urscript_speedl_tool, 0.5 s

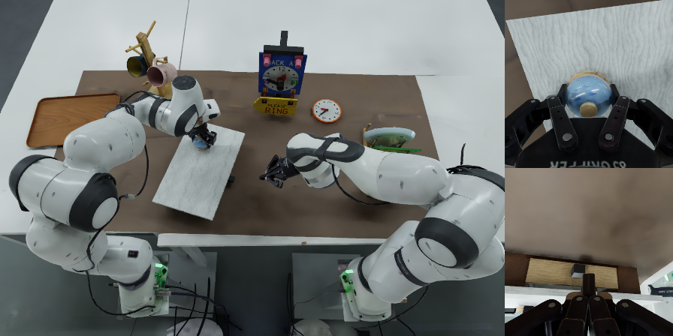R 35 1055 484, -70 71 0, 0 0 -100, 1. L -202 1053 632, 0 100 0, 92 0 -40, 62. Camera 1145, 0 90 44, 100 0 0

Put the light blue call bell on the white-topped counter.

speedl(in_tool([0.000, 0.000, 0.000, 0.00, 0.00, 0.00]), a=5) # right
rq_move(255) # right
speedl(in_tool([0.000, 0.001, 0.007, 0.00, 0.00, 0.00]), a=5) # left
rq_move(0) # left
